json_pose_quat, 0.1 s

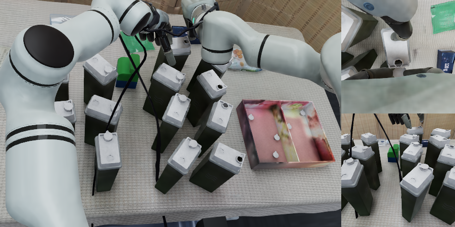R 594 -104 234, 0 0 -100, 100 0 0, 16, tips -11 99 114, -29 113 142, -31 81 89, -41 86 70, -56 84 59. L 538 -40 221, -36 -60 -72, 93 -16 -34, 93, tips -11 71 140, -2 152 148, 13 80 96, 28 85 79, 41 88 64. Camera -5 199 853, 47 -28 -83, -14 -96 25
{"right": {"position": [0.594, -0.104, 0.234], "rotation": [0.001, -0.707, -0.707, -0.001], "gripper": 0.016, "thumb": [-0.011, 0.099, 0.114], "index": [-0.029, 0.113, 0.142], "middle": [-0.031, 0.081, 0.089], "ring": [-0.041, 0.086, 0.070], "little": [-0.056, 0.084, 0.059]}, "left": {"position": [0.538, -0.040, 0.221], "rotation": [0.097, 0.668, 0.643, -0.363], "gripper": 0.093, "thumb": [-0.011, 0.071, 0.140], "index": [-0.002, 0.152, 0.148], "middle": [0.013, 0.080, 0.096], "ring": [0.028, 0.085, 0.079], "little": [0.041, 0.088, 0.064]}}

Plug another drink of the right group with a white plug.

{"right": {"position": [0.595, -0.101, 0.221], "rotation": [0.000, -0.704, -0.711, 0.000], "gripper": 0.000, "thumb": [-0.012, 0.099, 0.115]}, "left": {"position": [0.537, -0.039, 0.218], "rotation": [0.092, 0.666, 0.645, -0.364], "gripper": 0.094, "little": [0.041, 0.088, 0.063]}}
